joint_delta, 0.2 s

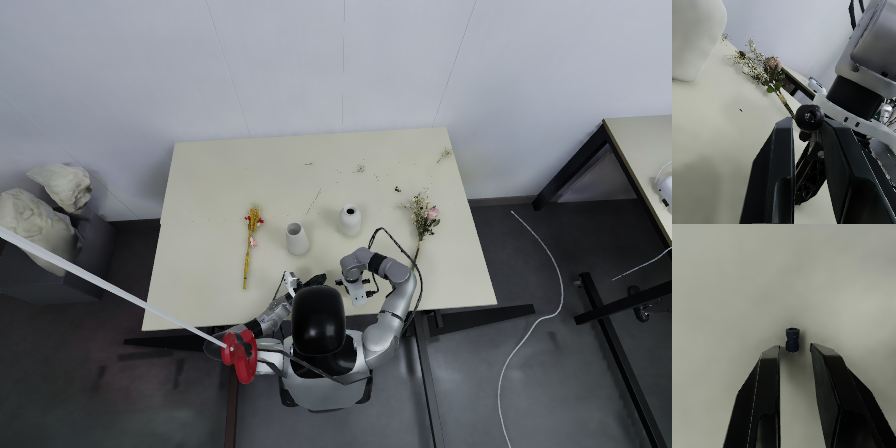R joints -90 -46 94 14 -14 -54 61, 222 -104 14, -20 -5 -98, -22 98 -1, 14. L joints -31 52 -65 -10 -82 -29 -23, 250 -3 104, 51 -84 16, -73 -33 60, 14. Camera -106 -25 1160, 46 -3 -89, -7 -100 0

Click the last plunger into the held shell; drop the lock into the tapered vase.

R505498498500494501496501 L500500500500500500500486
